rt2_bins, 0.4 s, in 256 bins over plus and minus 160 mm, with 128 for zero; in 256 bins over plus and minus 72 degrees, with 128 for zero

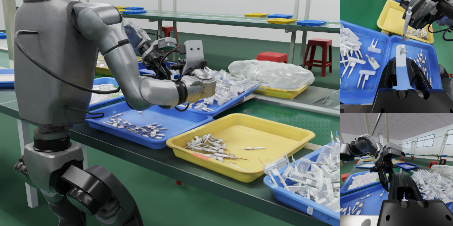R 313 -123 181, 51 84 16, 86 -52 0, 4. L 305 -83 125, -6 -77 -63, -97 -11 23, 20. Camera -565 -816 395, 73 61 -32, 64 -77 0

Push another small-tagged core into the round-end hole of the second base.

0 127 131 122 127 127 129 255 128 128 128 128 128 128 255
